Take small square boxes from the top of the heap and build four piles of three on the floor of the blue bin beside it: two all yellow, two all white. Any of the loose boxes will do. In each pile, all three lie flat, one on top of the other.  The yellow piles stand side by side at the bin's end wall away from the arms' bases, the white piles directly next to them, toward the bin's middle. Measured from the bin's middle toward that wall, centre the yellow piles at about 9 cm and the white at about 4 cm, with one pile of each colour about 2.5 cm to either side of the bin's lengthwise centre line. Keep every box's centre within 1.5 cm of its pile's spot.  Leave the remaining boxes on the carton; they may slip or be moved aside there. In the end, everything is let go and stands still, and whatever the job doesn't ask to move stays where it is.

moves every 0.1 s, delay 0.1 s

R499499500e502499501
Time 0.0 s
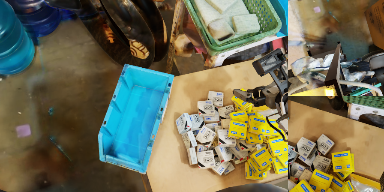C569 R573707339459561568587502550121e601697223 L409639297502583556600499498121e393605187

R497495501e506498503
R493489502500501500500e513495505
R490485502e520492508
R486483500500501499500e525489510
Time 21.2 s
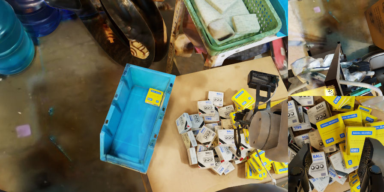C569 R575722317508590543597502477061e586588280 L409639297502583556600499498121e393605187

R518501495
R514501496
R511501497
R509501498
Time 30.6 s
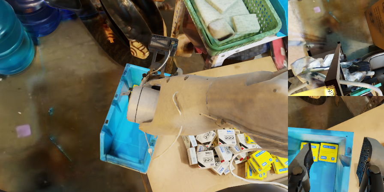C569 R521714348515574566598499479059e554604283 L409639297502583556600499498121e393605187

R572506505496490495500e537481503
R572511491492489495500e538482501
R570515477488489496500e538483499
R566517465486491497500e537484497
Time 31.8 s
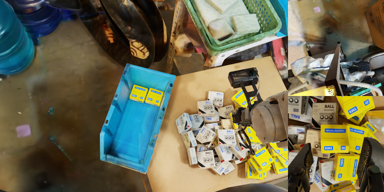C569 R573726321499593538598494517059e586591282 L409639297502583556600499498121e393605187

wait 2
R500514501
R500528501501500501500
R500526499
R500518498
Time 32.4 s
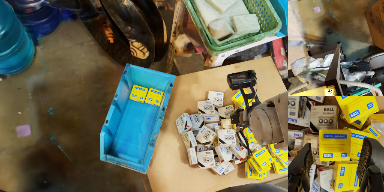C569 R573732322499592539598494517059e585596284 L409639297502583556600499498121e393605187

R499511501
R499510501
R499508500
R499507500
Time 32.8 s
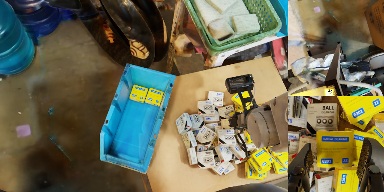C569 R573737322499592538598494517059e585600287 L409639297502583556600499498121e393605187

R500504501500500500460
R500502501500501500460
R500500501500500500460
R500501500500500500460
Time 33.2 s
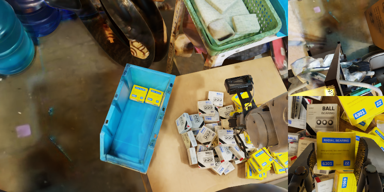C569 R573738322499592538598494517050e585601287 L409639297502583556600499498121e393605187

R500501500500500500460
R500492500
R500484500
R490466503
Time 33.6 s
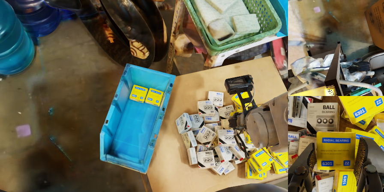C569 R573737321499593538598494517050e585599286 L409639297502583556600499498121e393605187

R481452506
R483466508
R493487505
hold
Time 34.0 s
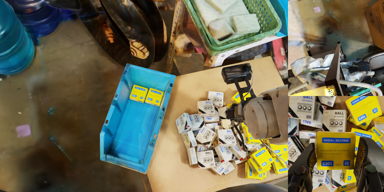C569 R568724323498592538598494517050e584589281 L409639297502583556600499498121e393605187

hold
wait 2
R486497504502503499490
R472496508503505499490
R462496509503504500490
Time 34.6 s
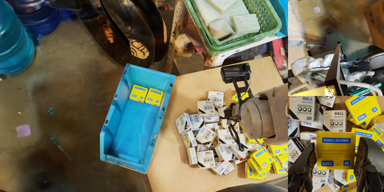C569 R565723324501592540599493513050e582589281 L409639297502583556600499498121e393605187

R463496509503506499490
R462495510504507499490
R462494510504506499490
R463494509504507499490
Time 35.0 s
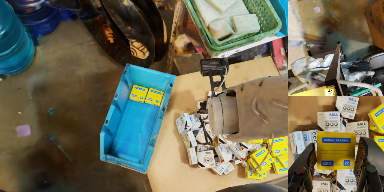C569 R551721328508590543600490502050e574591282 L409639297502583556600499498121e393605187

R462494509505508499490
R462494509505507499490
R462495509504507499490
R462495510504508498490
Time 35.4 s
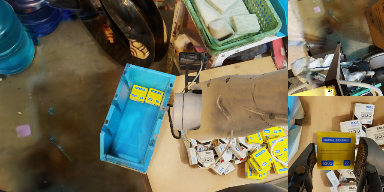C569 R538718331516587547599488489050e564595282 L409639297502583556600499498121e393605187

R462495509505507498490
R461496509505506499490
R462497509504507499490
R465498509504506499490
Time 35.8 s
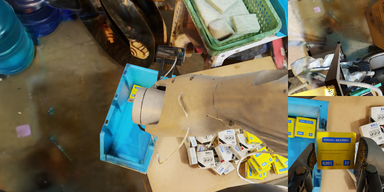C569 R524716335524583550596486476050e553600281 L409639297502583556600499498121e393605187

R476500505503503500490
R481502504501502500490
R482502505501502499490
R482503504
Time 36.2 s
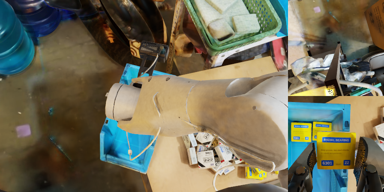C569 R514715338528581551594486470050e545606280 L409639297502583556600499498121e393605187

R485503502501501500490
R489502502
R490502503
R492502502500501500490
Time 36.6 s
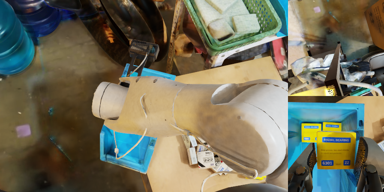C569 R509716339529581552594486469050e541610279 L409639297502583556600499498121e393605187

R493501502
R493501502
R493502502501501500490
R495502501
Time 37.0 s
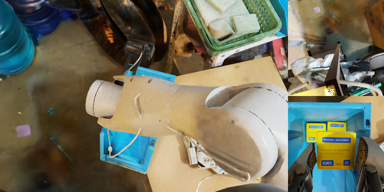C569 R506716340529581551594486468050e540612278 L409639297502583556600499498121e393605187

R498501500
hold
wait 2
R504512506498500499490
R508524511495500498490
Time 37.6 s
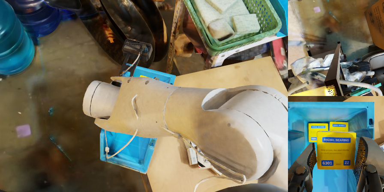C569 R505717340530581551594486468050e539615278 L409639297502583556600499498121e393605187

R509534508493500498490
R506537505492500498490
R504539503492501497490
R502538503495501498490
